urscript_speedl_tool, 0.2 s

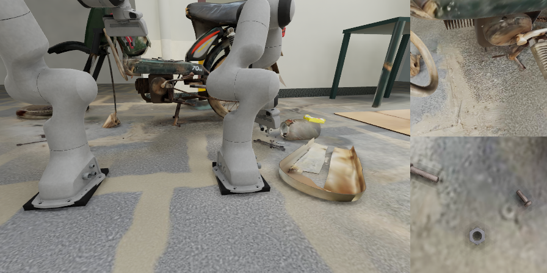R 366 356 1078, 12 99 7, 46 1 -89, 28. L -388 -119 1061, 1 95 32, 100 0 -4, 16. Camera 403, 0 35 94, 100 0 0

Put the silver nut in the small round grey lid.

speedl(in_tool([0.000, 0.003, -0.001, 0.00, 0.00, 0.00]), a=5) # right
rq_move(158) # right
speedl(in_tool([0.000, 0.000, 0.000, 0.00, 0.00, -0.01]), a=5) # left
rq_move(196) # left
